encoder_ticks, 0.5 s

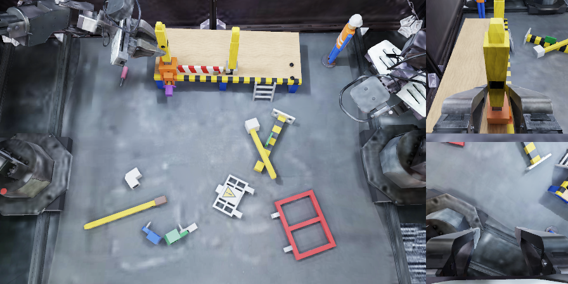R joints -34 -37 37 0 88 -61, 93 -326 211, 1 1 -100, 88 47 1, 47. L joints 61 4 34 -81 51 118, 269 128 156, -3 -87 -49, -100 4 0, 19. Camera -177 20 787, 31 -1 -95, -3 -100 0
1664,1631,2466,2050,3055,1353,47,2745,2098,2438,1130,2632,3390,19

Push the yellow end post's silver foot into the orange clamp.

1664,1631,2466,2050,3055,1353,48,2744,2128,2451,1100,2624,3441,0
